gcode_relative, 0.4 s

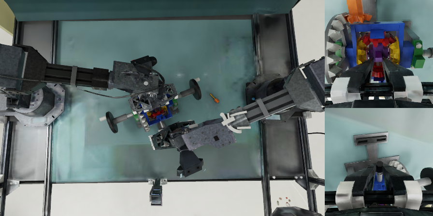R -137 -35 107, 9 26 -96, -35 91 21, 13. L -37 7 121, -5 1 -100, 35 -94 -2, 15. Camera -161 -10 797, 16 -2 -99, -2 -100 2

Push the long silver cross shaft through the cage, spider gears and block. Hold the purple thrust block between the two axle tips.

T1 G91 G1 X9.9 Y4.1 Z-0.4 A0.0 B0.0 C0.0 S0.0
